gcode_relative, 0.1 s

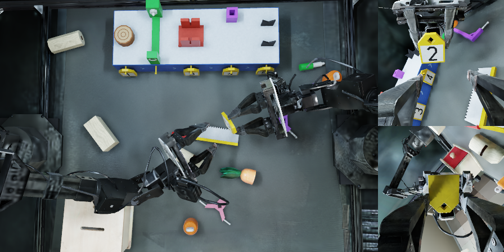R 61 -101 147, -26 95 -19, -67 -32 -67, 41. L 31 -43 125, 55 -81 -20, -68 -31 -66, 61. Camera -5 -37 868, 8 6 -99, 0 -100 -6

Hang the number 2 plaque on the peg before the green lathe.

T1 G91 G1 X0.5 Y-0.3 Z0.2 A0.0 B-0.1 C-0.1 S30.3
T2 G91 G1 X-0.2 Y0.1 Z0.3 A0.0 B0.0 C0.0 S61.2
